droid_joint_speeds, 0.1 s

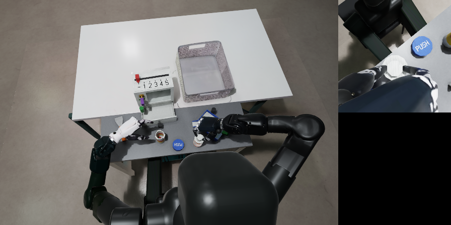R joints -95 -57 104 -29 24 11 12, 319 -94 128, -38 28 -88, 61 79 0, 25, tips -15 82 173, -17 132 182, -23 96 122, -42 99 120, -60 102 115. L joints -16 33 0 -15 -2 -13 -41, 363 144 176, -9 -87 -49, 78 -37 51, 64, tips -4 84 171, -7 162 180, 4 105 117, 24 109 118, 42 111 116. Camera 63 58 1043, 40 -1 -91, -8 -100 -2

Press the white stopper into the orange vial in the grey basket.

[-0.22, -0.13, -0.06, 0.17, 0.24, 0.08, 0.18, 1.00, 0.000, 0.000, 0.000, 0.000, 0.000, 0.000, 0.000, 0.000, 0.000, 0.000, 0.000, 0.000, 0.000, 0.000, 0.000, 0.01, -0.01, 0.00, -0.05, 0.30, -0.29, 0.06, 0.26, 0.000, 0.000, 0.000, 0.000, 0.000, 0.000, 0.000, 0.000, 0.000, 0.000, 0.000, 0.000, 0.000, 0.000, 0.000]
